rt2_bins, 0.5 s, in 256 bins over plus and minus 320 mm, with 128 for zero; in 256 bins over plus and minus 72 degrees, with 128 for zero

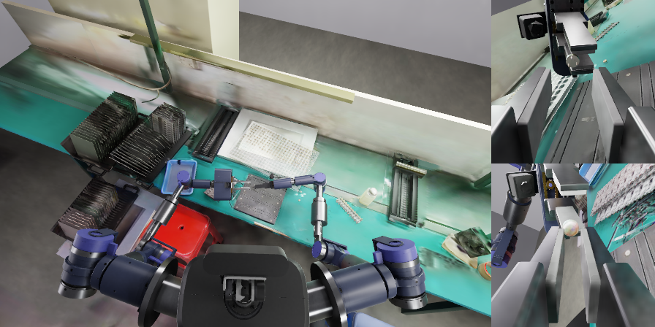R 488 -58 123, -8 98 -21, 51 -14 -85, 9. L 496 -10 121, 4 -100 -6, -85 0 -52, 24. Camera -119 6 1272, 54 0 -84, 3 -100 2

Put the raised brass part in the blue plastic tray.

0 128 128 128 128 128 128 248 128 121 128 128 128 128 247
